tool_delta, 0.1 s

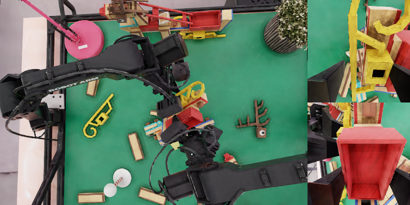R -9 669 -23, -34 64 69, 64 69 -33, 52. L -21 668 42, 45 78 -43, 14 -54 -83, 57. Camera 822, -13 99 5, 99 13 0

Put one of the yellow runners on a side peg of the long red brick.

R500500500500500500486 L499503473500500499501
